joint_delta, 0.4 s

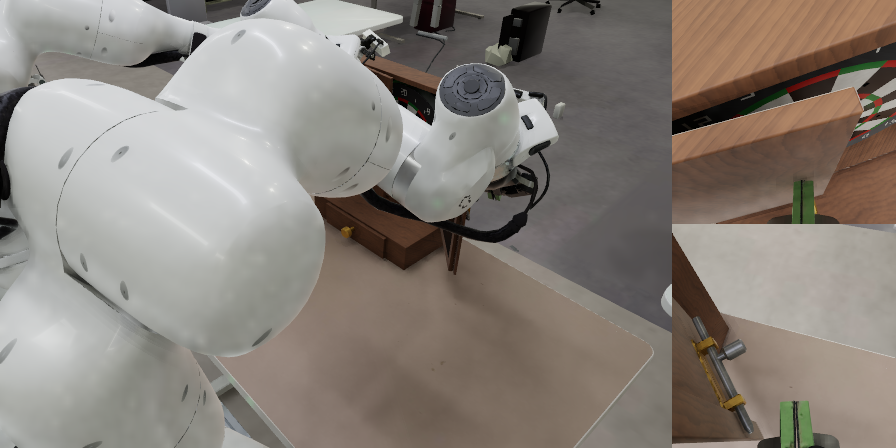R joints 22 -15 -13 -138 12 166 -19, 604 -314 259, 64 21 -74, 32 -95 1, 0. L joints 84 -26 -111 -106 -25 156 2, 651 16 257, 64 -20 -74, -29 -96 0, 1. Camera -81 -697 720, 54 61 -58, 75 -66 0

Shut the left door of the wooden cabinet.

R506512495518509492494501 L515497487512494499506500
